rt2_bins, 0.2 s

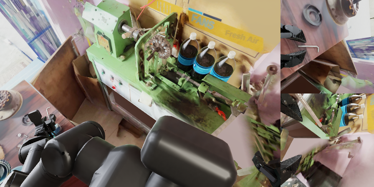R 378 -333 306, 79 23 -57, 27 -96 0, 95. L 93 730 11, 44 65 -62, 83 -56 0, 25. Camera -17 32 1067, 43 24 -87, 49 -87 0

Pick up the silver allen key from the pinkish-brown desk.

0 128 128 128 128 128 128 0 127 128 127 129 128 128 255
